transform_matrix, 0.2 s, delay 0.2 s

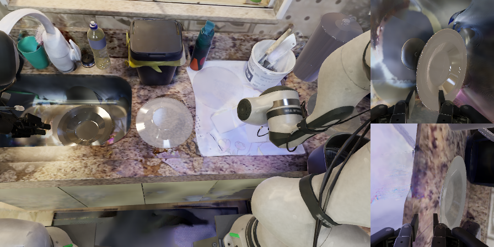R 404 -580 49, 14 -86 -49, 9 -48 87, 26. L 435 418 -60, 14 -71 -69, 18 -67 72, 40. Camera -16 0 844, 46 -13 -88, -7 -99 11
right matrix: 0.985 0.095 0.144 0.404 0.172 -0.477 -0.862 -0.580 -0.013 0.874 -0.486 0.049; gripper: 0.026
left matrix: 0.974 0.178 0.141 0.435 0.225 -0.666 -0.711 0.418 -0.033 0.725 -0.688 -0.060; gripper: 0.040

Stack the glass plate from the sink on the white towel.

right matrix: 0.985 0.082 0.152 0.408 0.173 -0.467 -0.867 -0.583 0.000 0.880 -0.474 0.050
left matrix: 0.975 0.156 0.161 0.447 0.224 -0.664 -0.713 0.419 -0.004 0.731 -0.682 -0.077; gripper: 0.039
